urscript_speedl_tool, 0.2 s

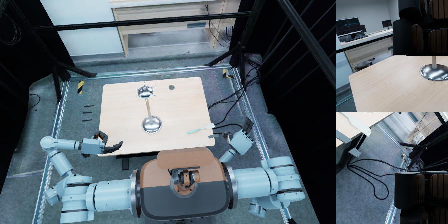R 386 1096 490, -17 80 57, -93 6 -36, 145, tips -79 -43 124, -125 -204 92, -100 -217 86, -14 -82 62, 5 -92 53. L -401 1057 438, -6 33 94, 100 -1 7, 147, tips -81 47 121, -118 210 87, -92 222 82, -12 82 61, 8 92 53. Camera 1238, -2 87 50, 100 2 0

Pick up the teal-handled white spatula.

speedl(in_tool([-0.119, 0.111, 0.143, -0.36, 0.61, -0.79]), a=5) # right
rq_move(1) # right
set_thumb([0.000, 0.000, 0.000]) # right
set_index([0.000, 0.000, 0.000]) # right
set_middle([0.000, 0.000, 0.000]) # right
set_ring([0.000, 0.000, 0.000]) # right
set_little([0.000, 0.000, 0.000]) # right
speedl(in_tool([0.000, 0.000, 0.000, 0.00, 0.00, 0.00]), a=5) # left
rq_move(1) # left
set_thumb([0.000, 0.000, 0.000]) # left
set_index([0.000, 0.000, 0.000]) # left
set_middle([0.000, 0.000, 0.000]) # left
set_ring([0.000, 0.000, 0.000]) # left
set_little([0.000, 0.000, 0.000]) # left
